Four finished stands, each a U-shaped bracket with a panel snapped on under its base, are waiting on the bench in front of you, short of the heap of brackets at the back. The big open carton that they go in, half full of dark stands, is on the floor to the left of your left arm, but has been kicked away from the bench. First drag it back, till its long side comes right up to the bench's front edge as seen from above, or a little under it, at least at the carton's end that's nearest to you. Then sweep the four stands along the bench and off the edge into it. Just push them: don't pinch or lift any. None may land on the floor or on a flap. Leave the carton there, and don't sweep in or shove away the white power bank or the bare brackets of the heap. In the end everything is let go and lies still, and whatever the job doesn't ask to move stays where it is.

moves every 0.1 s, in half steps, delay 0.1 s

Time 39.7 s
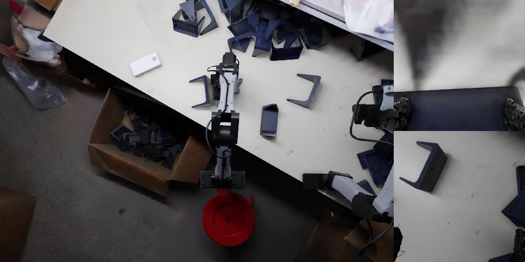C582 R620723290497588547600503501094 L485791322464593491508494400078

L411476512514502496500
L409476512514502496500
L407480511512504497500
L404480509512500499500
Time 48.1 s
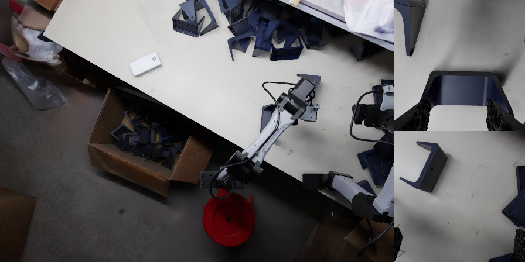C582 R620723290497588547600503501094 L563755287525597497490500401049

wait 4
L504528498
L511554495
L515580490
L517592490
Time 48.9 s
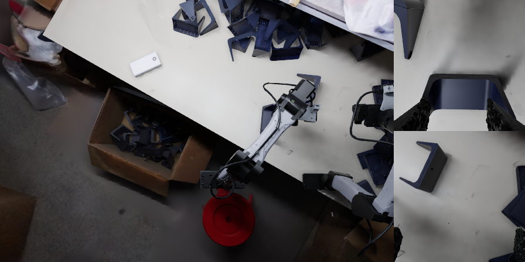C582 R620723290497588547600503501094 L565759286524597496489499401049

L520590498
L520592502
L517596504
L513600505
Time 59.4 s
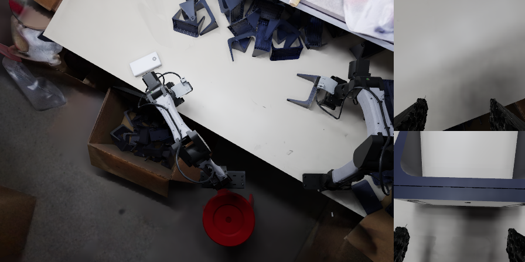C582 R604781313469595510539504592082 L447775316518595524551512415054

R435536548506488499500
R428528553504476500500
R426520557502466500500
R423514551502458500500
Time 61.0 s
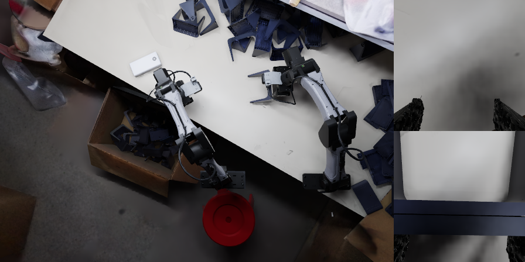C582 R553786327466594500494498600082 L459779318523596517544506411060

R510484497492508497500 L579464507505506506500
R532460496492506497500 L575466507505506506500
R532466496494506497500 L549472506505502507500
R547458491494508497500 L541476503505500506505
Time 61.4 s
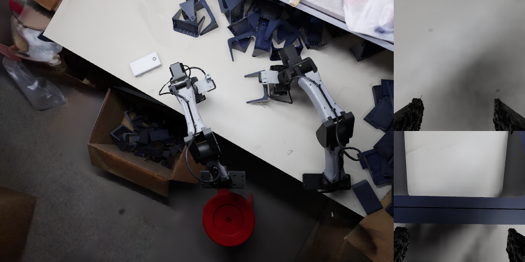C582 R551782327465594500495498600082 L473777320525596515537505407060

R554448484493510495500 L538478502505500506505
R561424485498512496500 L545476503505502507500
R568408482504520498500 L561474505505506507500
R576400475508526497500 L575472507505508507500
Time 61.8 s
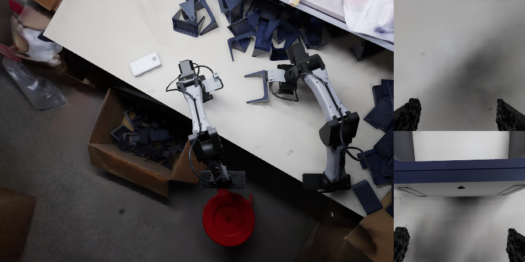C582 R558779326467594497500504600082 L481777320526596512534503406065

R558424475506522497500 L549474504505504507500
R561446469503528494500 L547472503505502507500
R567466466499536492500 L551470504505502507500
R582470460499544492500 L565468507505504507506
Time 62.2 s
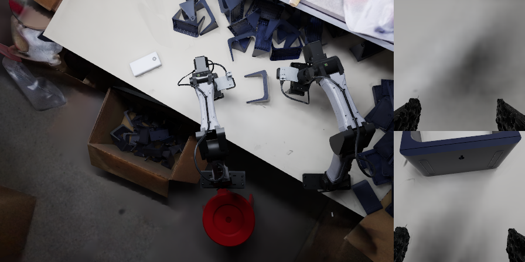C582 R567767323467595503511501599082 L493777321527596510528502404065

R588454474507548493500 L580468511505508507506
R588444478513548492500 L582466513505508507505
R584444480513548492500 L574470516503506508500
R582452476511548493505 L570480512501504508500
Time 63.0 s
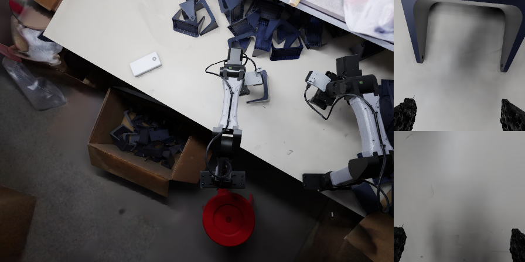C582 R591756311477596515552499586088 L522771325528596506513503401072

R587458468507550491500 L572498510495506509506
R564472475505536493500 L545498507497502508500
R557476473503534494500 L541502503497500508500
R553482470499530494500 L532502500495500509500
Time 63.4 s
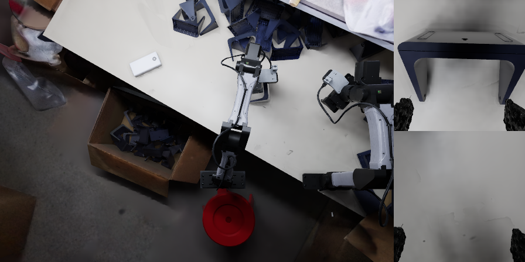C582 R602750308483596524568493573088 L535771326529596503506502400077

R557480467499532494500 L535500508497500508500
R545484473501524494500 L523502507499500508500
R537484474501522494505 L516504498497500508500
R533486474501520494505 L506504499499498508500
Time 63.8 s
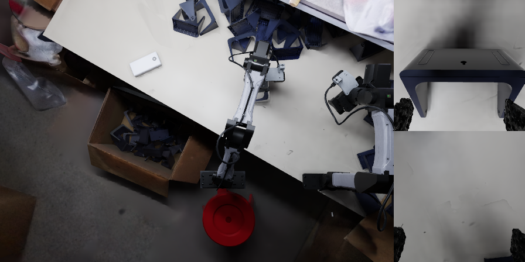C582 R608748306487596526576493565090 L541770327528596501504500400077

R535488476499520494500 L502504504499496508500
R534488478501518494500 L503504506501496508500
R530488478501516494500 L503504506501498508500
R528488481501516494500 L502504504501498508500
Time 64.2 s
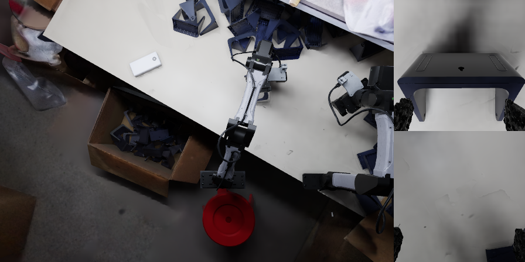C582 R611746304490596526580492560093 L543770327528596500503499400077

R528488481501516494500 L503504506501498508500
R530488480501516494500 L503506506501498508500
R524488483502514496500 L501506506501498508500
R518490486504510496500 L496506504501498508500
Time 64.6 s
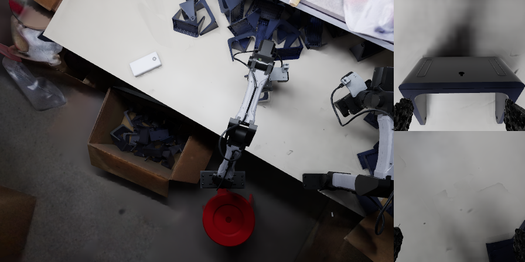C582 R614746303492596526582492556093 L544770327528596500502499400077

R515490488504508496500 L494504503501496508500
R513492490504508496500 L493504505503496508500
R513492490504508496500 L493504505503496506500
R513494490504508496500 L494504505503498506500
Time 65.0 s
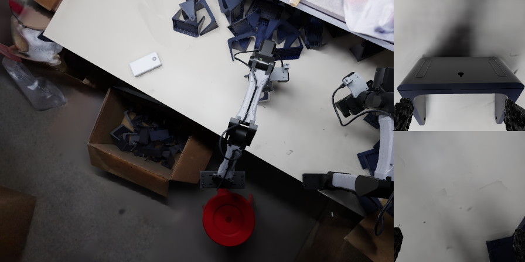C582 R614745302492596526583492555093 L544770327527596499503499400077

R511494491502506496500 L496502504
R507498495
R504502500
hold
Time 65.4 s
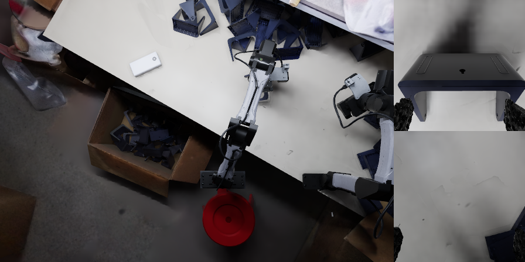C582 R616744301495596527584490553093 L544771327524597500504499400077

hold
hold
hold
L526514501
L548528500500498498500
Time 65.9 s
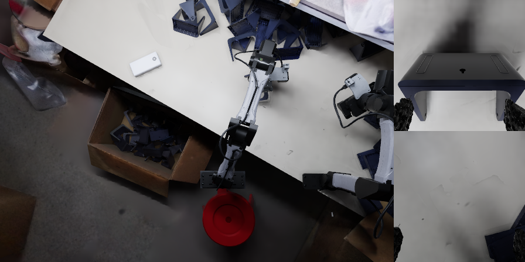C582 R616744301495596527584489552093 L544771327524597500504499400077

L571544502
L579554503502496498500
L573562508504494498500
L564566511504492500500
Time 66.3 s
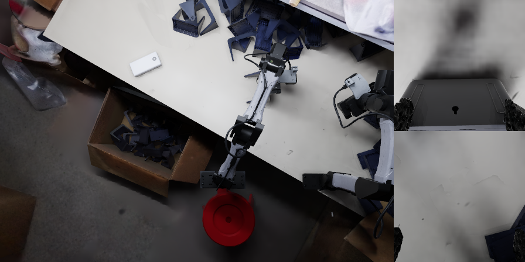C582 R616744301495596527584489552093 L554777326524597499503498400077

L525562511504492500500
L491558511502494500500
L456540505503500506500
L436518507505508511500
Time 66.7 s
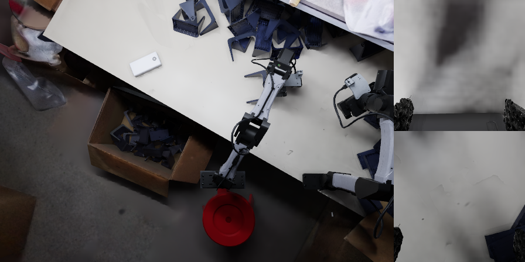C582 R616744301495596527584489552093 L560787324523597497504496400077

L415500512508510519500
L403490511511512525500
L392486506510510531500
L386478505508508533500
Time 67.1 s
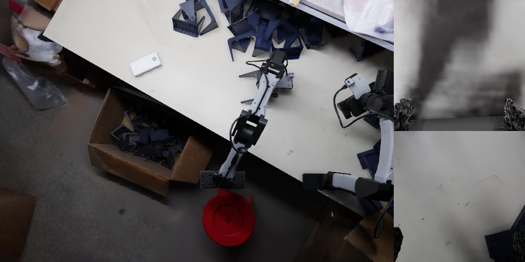C582 R616744301495596527584489552093 L549793324513599496502496400077

L384466505508506535500
L381460500506506538500
L379458494505504540500
L376460490503504540500
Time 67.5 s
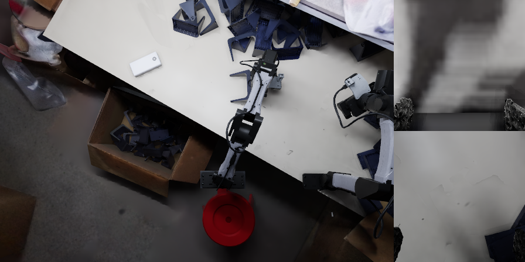C582 R616744301495596527584489552093 L536794326498600498500498400077

L376460490503504542500
L374462488501504544500
L374460488501504542500
L374460488500504538500
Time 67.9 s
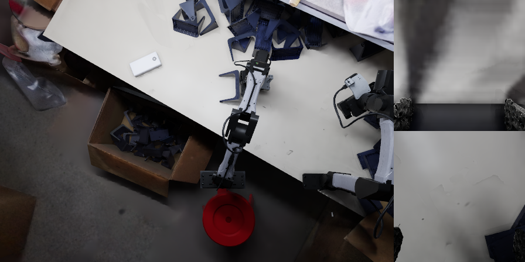C582 R616744301495596527584489552093 L521794327480598499501499400077

L374458488501504528500
L376458492502504518500
L381458498503506512500
L386460505507506507500
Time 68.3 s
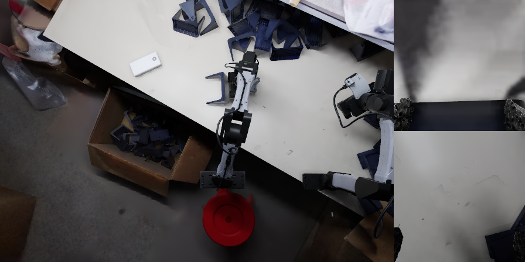C582 R616744301495596527584490552093 L504793325468595496501496400077

L392464506507508505500
L394466504507508505500
L394466504509508505500
L394466504509508505500
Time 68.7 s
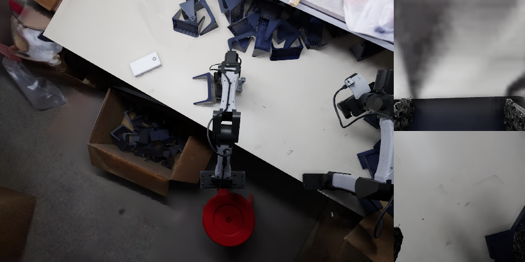C582 R616744301495596527584490553093 L488793325468595495502496400077

L394464508509498505500
L397464512507490505500
L397464512507482505500
L396468510505476506500
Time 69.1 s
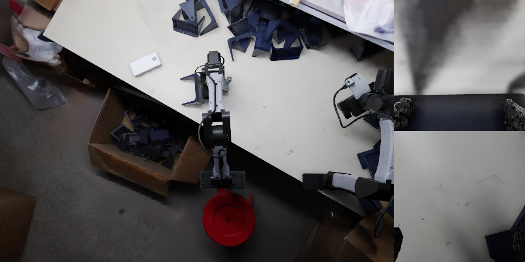C582 R616744301495596527584490553093 L473791327468595497507499400077

L396488492496474504500
L399504475488470503500
L400506467488468501500
L399502463488466501500
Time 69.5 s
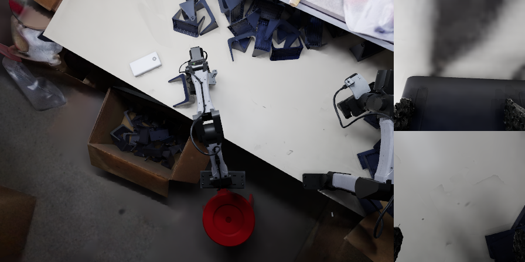C582 R616744301495596527584490553093 L458788330468595497520504402077

L401498459490466501500
L402496455490468501500
L407498446490478501500
L413500442488488501500
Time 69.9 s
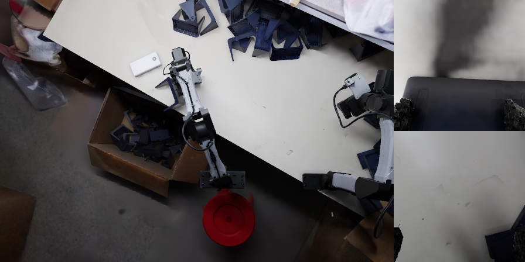C582 R616744301495596527584490552093 L443788328469595492536504407077

L413500440490494501500
L413500440490500501500
L409500442490504501500
L407500444492506501500
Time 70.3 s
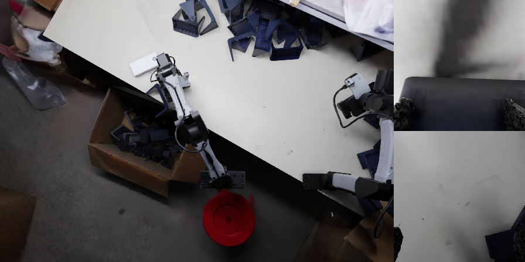C582 R616744301495596527584490552093 L430789321470595488542502409077

L406496450494506503500
L406494454496506502500
L428460470496506502500
L450426484498506502500
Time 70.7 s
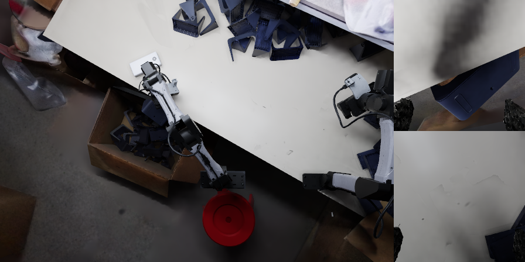C582 R616744301495596527584490553093 L416788314470595486543500410077

L491390477503508508507
L527374457503506510507
L549362438508506513509
L546328444519504522506
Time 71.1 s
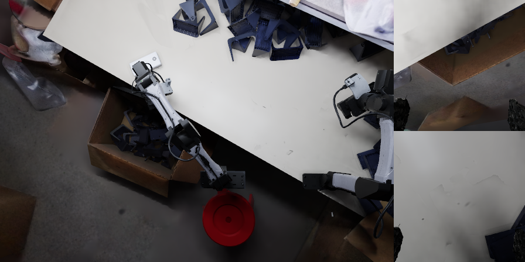C582 R616744301495596527584490553093 L413777312468594489542504409085

L528358467521504522508
L519368476523502526505
L521388469521500524500
L515422472512498517500
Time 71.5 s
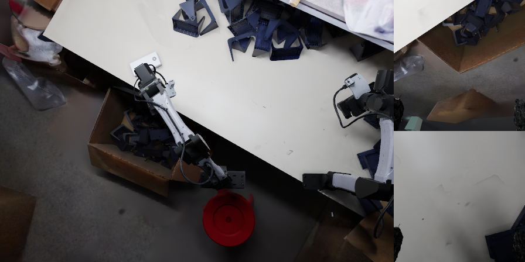C582 R616744301495596527584490553093 L420756306460592499539516409093

L506436483512498515500
L497456490510498513500
L495468491507498509500
L495470491507498509500
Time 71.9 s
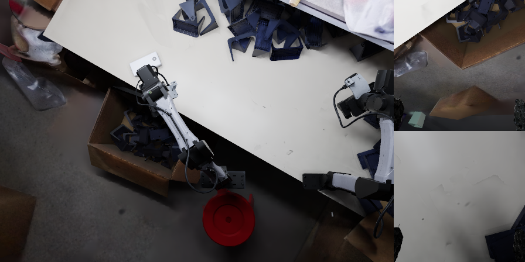C582 R616744301495596527584490553093 L422751304458591501539519410093

L495470493507498509500
L495470493507498509500
L496476496505498507500
L498488498
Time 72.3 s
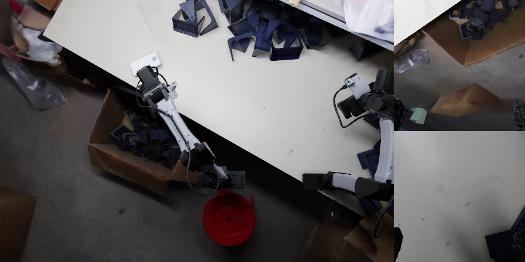C582 R616744301495596527584490553093 L422748304455589503538522410093

hold
L498506502
L500506502
L500506500
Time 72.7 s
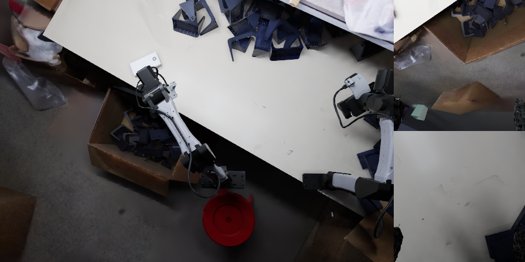C582 R616744301495596527584490553093 L421746303453588504539524411093

L500506500
L500506500
hold
hold
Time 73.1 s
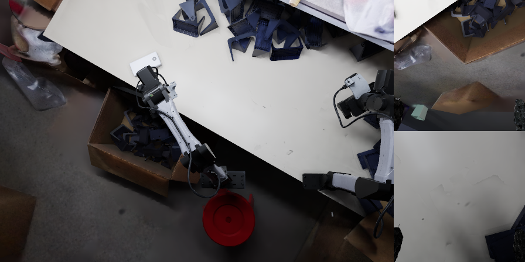C582 R616744301495596527584490553093 L421746303453588504539524411093

hold
hold
hold
hold
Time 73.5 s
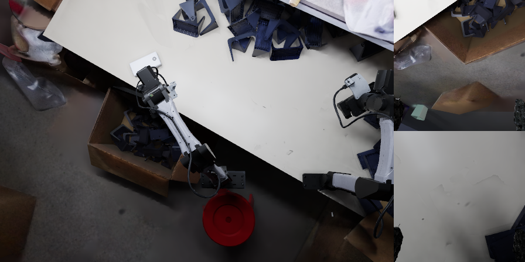C582 R616744301495596527584490553093 L421746303453588503539524411093

hold
hold
hold
hold
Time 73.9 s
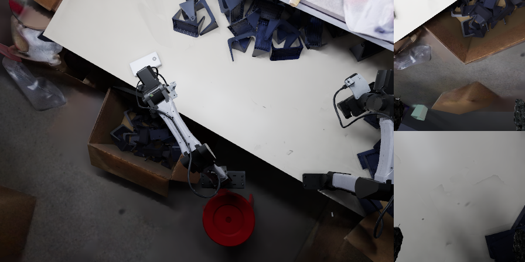C582 R616744301495596527584490553093 L421746303454588503539524411093

done
